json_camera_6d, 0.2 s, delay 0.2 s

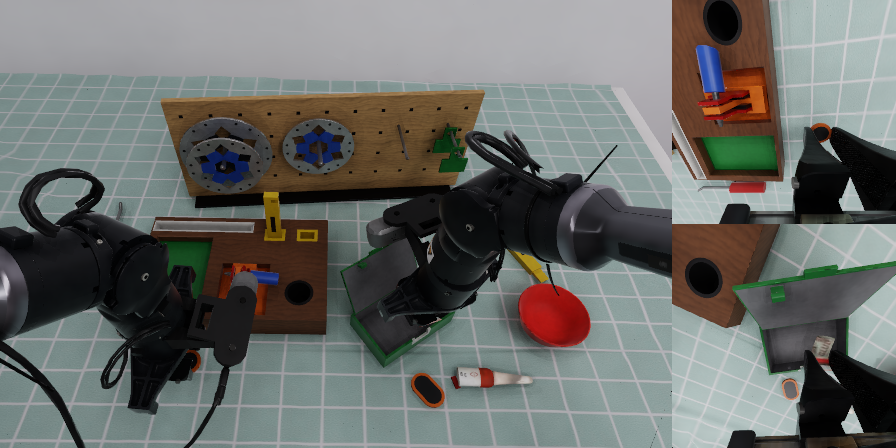R 104 102 572, -12 50 86, 90 -32 31, 26. L -166 148 521, 0 57 82, -9 82 -57, 26. Camera 551, 3 -63 -78
{"right": {"position": [0.104, 0.102, 0.572], "rotation": [-0.425, -0.807, 0.411, 0.897, -0.316, 0.308], "gripper": 0.026}, "left": {"position": [-0.166, 0.148, 0.521], "rotation": [0.996, 0.071, -0.054, -0.089, 0.820, -0.566], "gripper": 0.026}}

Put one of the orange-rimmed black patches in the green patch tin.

{"right": {"position": [0.177, 0.091, 0.559], "rotation": [-0.251, -0.859, 0.446, 0.964, -0.179, 0.197], "gripper": 0.000}, "left": {"position": [-0.118, 0.131, 0.495], "rotation": [0.944, 0.244, -0.220, -0.321, 0.825, -0.466], "gripper": 0.000}}
